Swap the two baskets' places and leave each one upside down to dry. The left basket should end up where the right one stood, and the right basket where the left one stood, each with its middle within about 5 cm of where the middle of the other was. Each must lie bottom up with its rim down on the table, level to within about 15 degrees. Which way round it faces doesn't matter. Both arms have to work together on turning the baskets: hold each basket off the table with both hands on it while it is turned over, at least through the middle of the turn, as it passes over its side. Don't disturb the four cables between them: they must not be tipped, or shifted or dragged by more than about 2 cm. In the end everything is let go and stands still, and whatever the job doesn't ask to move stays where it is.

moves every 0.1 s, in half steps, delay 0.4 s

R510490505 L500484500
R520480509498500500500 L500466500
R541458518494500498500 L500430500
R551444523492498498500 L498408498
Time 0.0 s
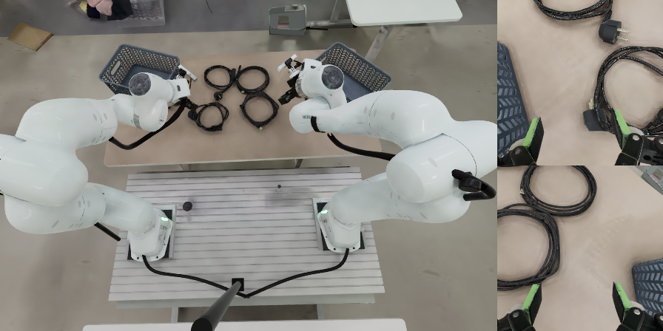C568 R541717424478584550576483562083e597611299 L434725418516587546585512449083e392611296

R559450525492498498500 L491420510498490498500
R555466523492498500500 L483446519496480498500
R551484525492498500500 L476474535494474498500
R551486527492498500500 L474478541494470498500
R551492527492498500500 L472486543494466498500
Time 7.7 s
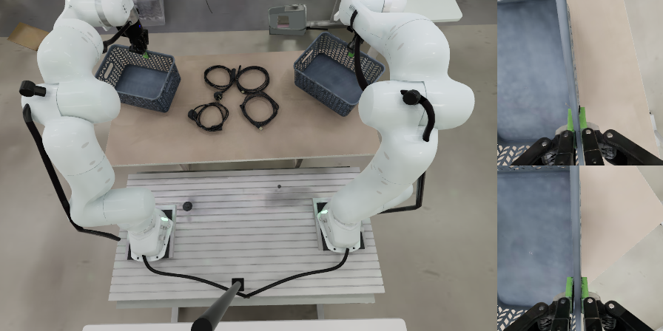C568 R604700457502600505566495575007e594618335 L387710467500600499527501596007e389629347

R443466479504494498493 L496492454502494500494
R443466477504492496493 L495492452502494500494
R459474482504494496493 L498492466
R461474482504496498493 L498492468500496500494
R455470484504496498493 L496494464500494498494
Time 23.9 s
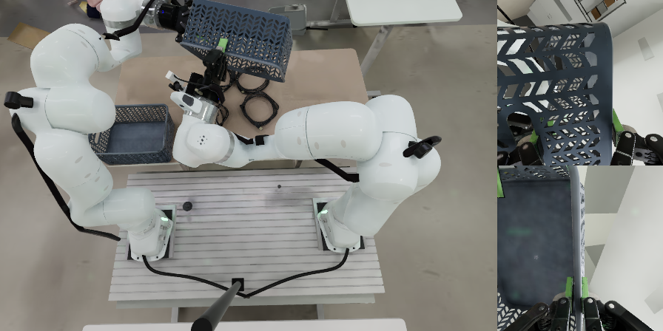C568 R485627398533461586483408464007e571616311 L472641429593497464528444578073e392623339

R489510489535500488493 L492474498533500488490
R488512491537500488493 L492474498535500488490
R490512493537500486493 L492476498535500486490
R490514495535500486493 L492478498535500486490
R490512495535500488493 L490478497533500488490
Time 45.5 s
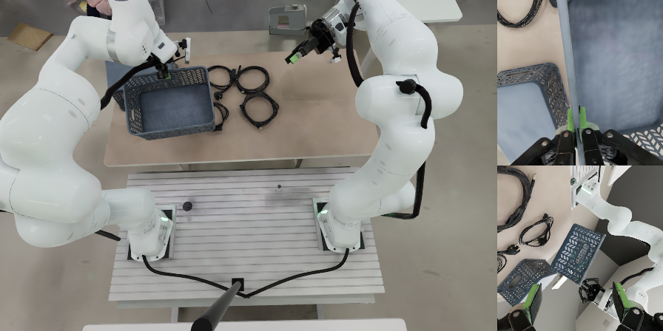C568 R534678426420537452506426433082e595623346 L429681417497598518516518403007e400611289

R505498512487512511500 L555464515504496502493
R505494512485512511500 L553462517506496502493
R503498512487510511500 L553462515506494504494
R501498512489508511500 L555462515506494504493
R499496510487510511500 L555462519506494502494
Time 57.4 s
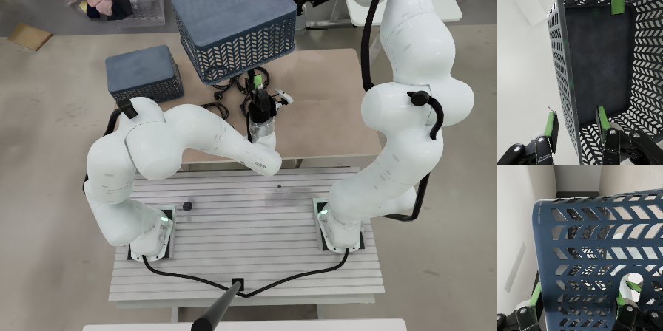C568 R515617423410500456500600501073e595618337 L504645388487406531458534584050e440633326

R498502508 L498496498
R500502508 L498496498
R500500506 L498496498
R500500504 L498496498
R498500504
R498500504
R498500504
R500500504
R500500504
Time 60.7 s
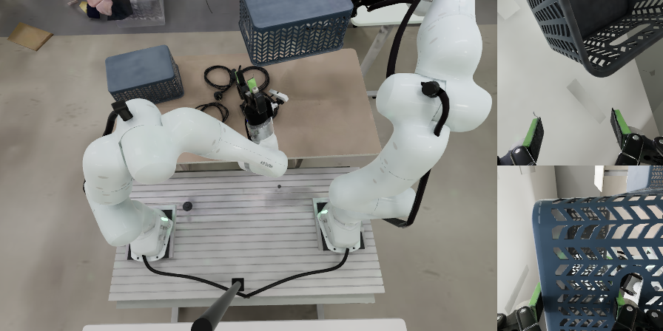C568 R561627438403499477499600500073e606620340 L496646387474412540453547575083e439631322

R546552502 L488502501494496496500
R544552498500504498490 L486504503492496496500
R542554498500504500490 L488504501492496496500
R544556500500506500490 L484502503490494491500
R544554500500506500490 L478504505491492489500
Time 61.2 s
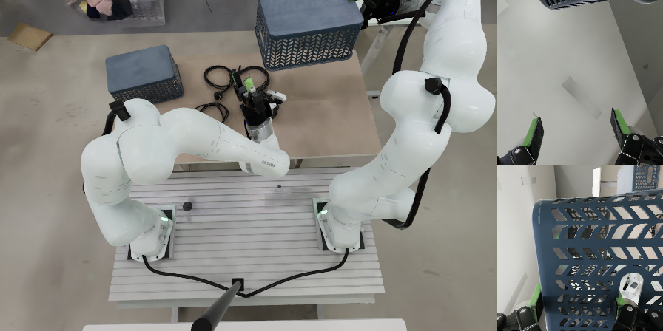C568 R576640440401499484499600500073e610622342 L493646387469415543452553570083e438630322

R544554500500504498490 L476504507491492487500
R544554498500504500490 L474506507489494487500
R544554498500504500490 L470506506487492483500
R544552500500506500490 L468504506487492483500
R544554500 L464508508485490479500
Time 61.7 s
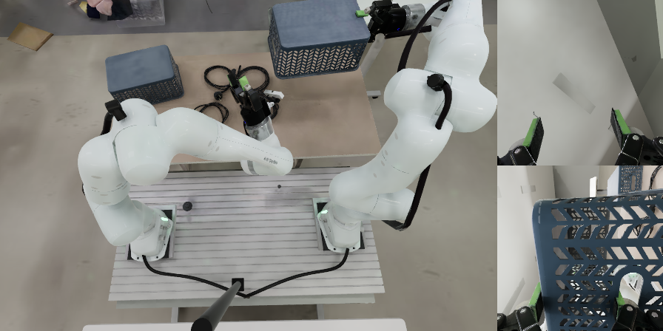C568 R586652441401499488499600500073e613624344 L488646388462420546452560564083e437629321

R544554500500504500490 L459512510485490477500
R540550498500504500490 L462510506485490477500
R540548498500504498490 L462510506485490475500
R540548498500504498490 L458514508485490473500
R544554500500504500490 L453514510486488469500
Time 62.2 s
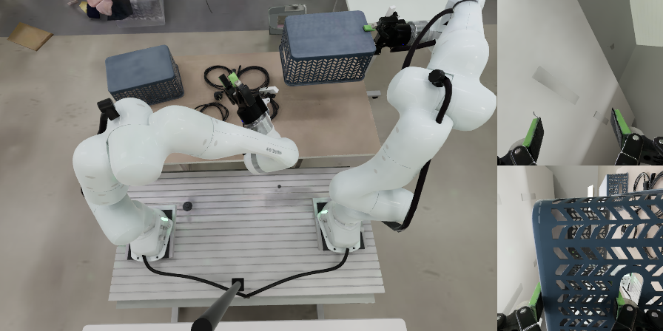C568 R598666441400499493499600500073e617628348 L480648389447432551457573553083e434627320

R546556500500504500490 L453516510486488467500
R544554498500504500490 L456520508488488465500
R542550500 L460520508488488465500
R542554500500504500490 L462522508490488467500
R542556500 L462524508490488465500
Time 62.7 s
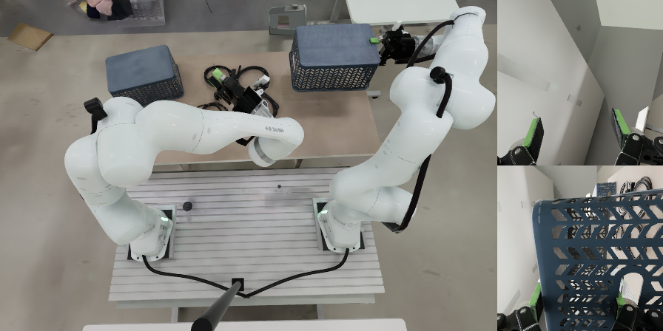C568 R610681442400499499499600500073e623634353 L468651391426456551474589539083e430623319

R542554498500504498490 L464524506492488466500
R540554498500504498490 L466524506494486466500
R538554500 L470524506494486466500
R536556500500502500490 L472526509494486466500
R530554502500502500490 L474524507496486468500
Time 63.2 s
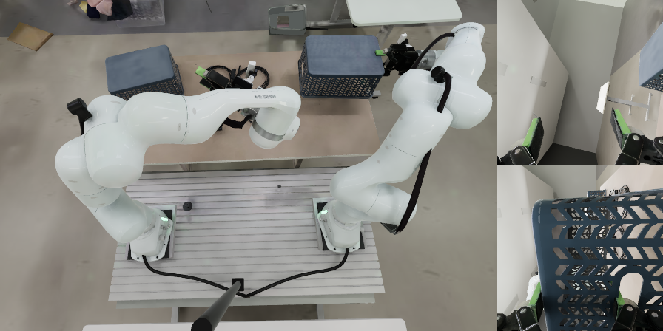C568 R621695442400499504499600500073e629642358 L457655394412486545500596529083e425621318

R526550499 L478522505498486470500
R514528499 L492518502499494482500
R508528500 L492514504499494482500
R506528498500500500490 L492516502499492482500
R508536498 L488516505499488478500
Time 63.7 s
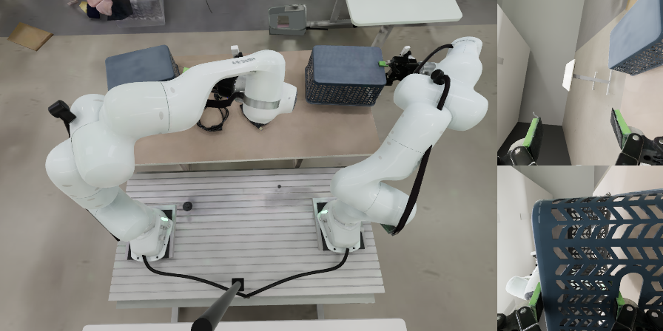C568 R630709443400499508499600500073e635650361 L449660395407514533523593528083e420619317

R506526498 L494512504499492486500
R502514500 L498512498499496488500
R500512500 L498510500501496488500
R500518498 L494510504499494488500
R500520498 L494510504499494490500
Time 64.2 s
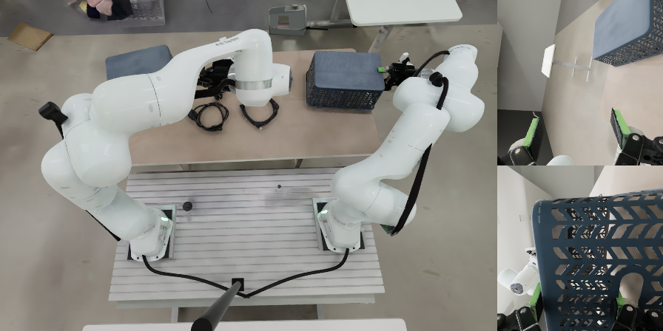C568 R632716443400499509499600500073e637654363 L447663397407527527534589530083e418618317

R500516498 L498512502499494490500
R500516498 L500510500501496488500
R500518498 L498506500501496488500
R500516498 L500504500498498494500
R500514498 L500504500
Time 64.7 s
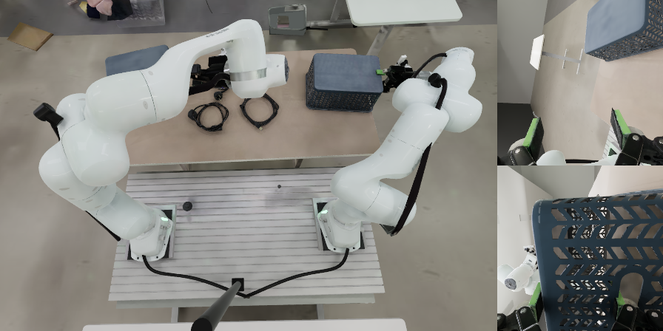C568 R632719443400498509498600500073e638657364 L445665397409535522540586531083e417617317

R500514498 L504506500
R500514498 L504502500
R500514498
R500514498
R500514498
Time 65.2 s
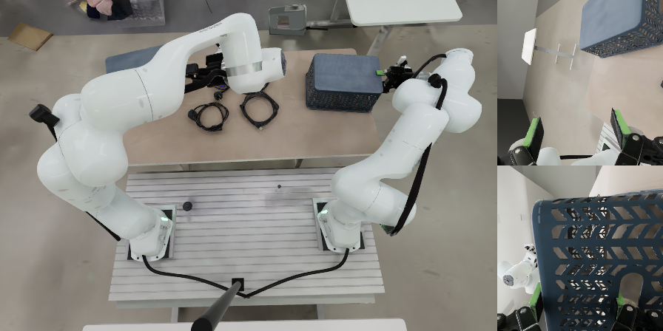C568 R632720443400498508498600501073e639657364 L445666397410539520544584532083e416617316

R500514498
R500514498
R500514498
R500514498
R500514498
R500514498
R500506498
R500498498
R500498498498500496514
R502500500498500496509
R508502498498500498509
R510498499500500500506
R538494496
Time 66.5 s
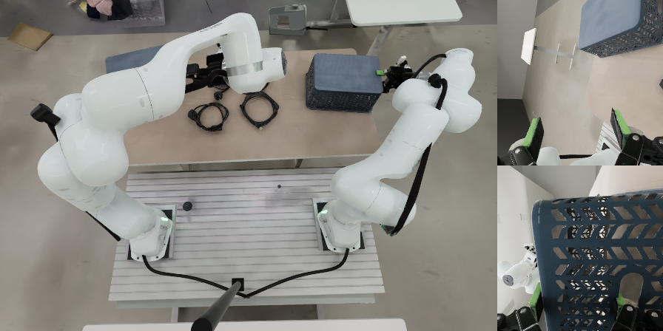C568 R632720443400498508498600501073e639657364 L445666397410540520544584532083e416617317

R564494493
R579494490
R546496494
R526482501
R526468501
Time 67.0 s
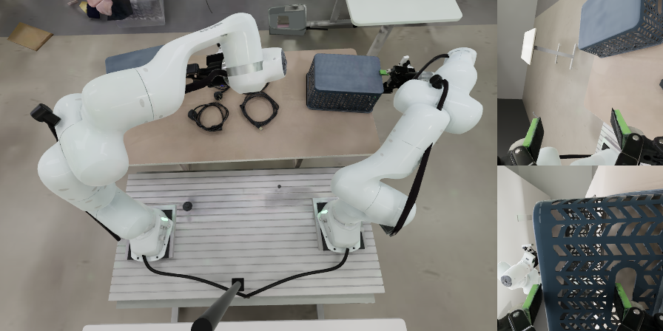C568 R637720443400500509500600500082e640659363 L445666397410540520544584532083e416617317

R532440498
R526422493
R506434500
R498452502
R498480500
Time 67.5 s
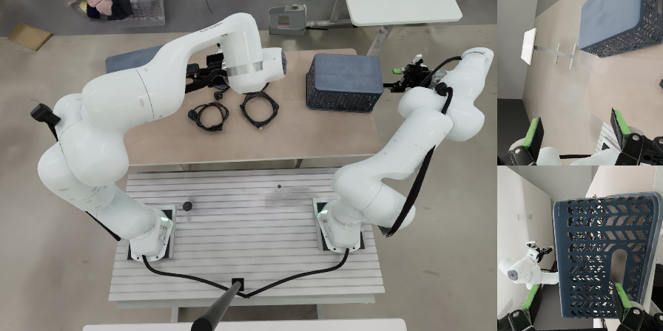C568 R650715441400500508500600500082e647665361 L445666397410540520544584532083e416617317

R500490498
R500494500
R500494500
R500494500
R500494500
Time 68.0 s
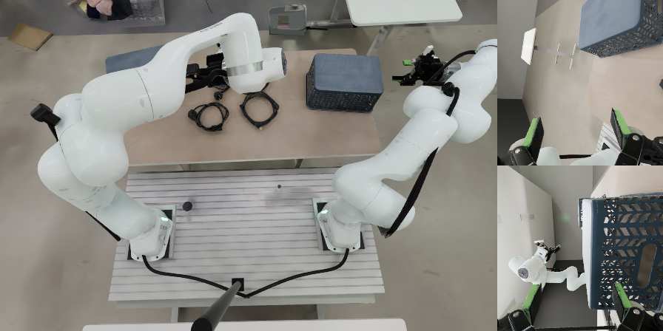C568 R651706441400500508500600500082e648662359 L445666397410540520544584532083e416617317

R500494500
R500494498
hold
hold
hold
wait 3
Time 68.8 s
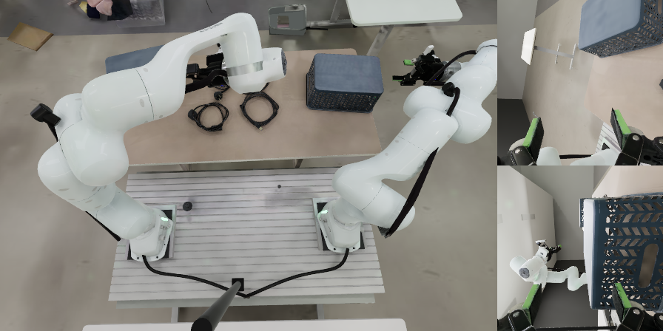C568 R651705441400499508499600500082e648662359 L445666397410540520544584532083e416617317

hold
hold
hold
hold
hold
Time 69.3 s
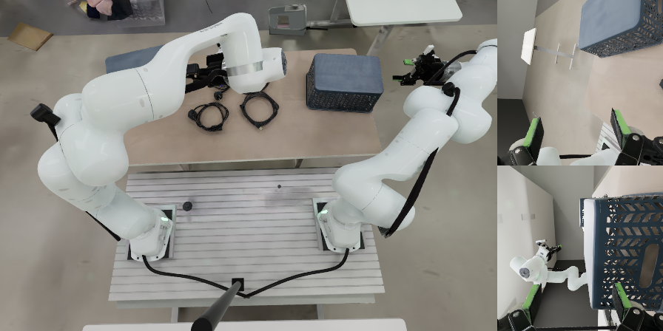C568 R651705441400499508499600500082e648661359 L445666397410540520544584532083e416617317

hold
hold
hold
hold
hold
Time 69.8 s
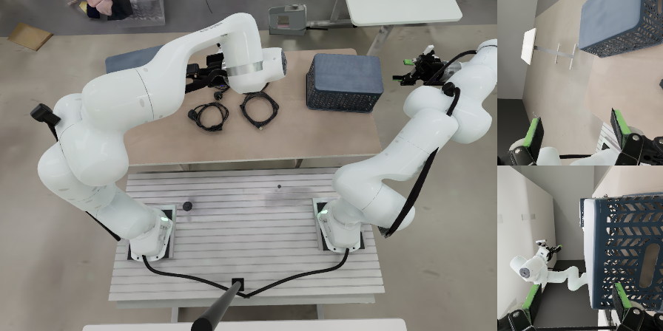C568 R651705441400499508499600500082e648661359 L445666397410540520544584532083e416617317

done
